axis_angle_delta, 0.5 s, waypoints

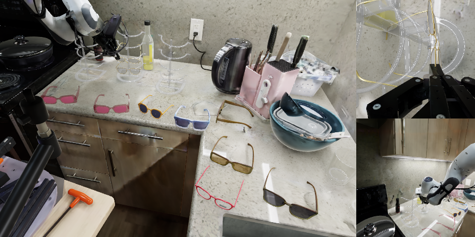R 781 8 119, 41 -27 -87, -91 -18 -38, 2. Camera -165 -603 613, 75 22 -63, 32 -95 5

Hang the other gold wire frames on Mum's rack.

position: 0.6 -0.1 -0.3; rotation: -0.30 -0.95 -0.04 1.7; gripper: 0.0
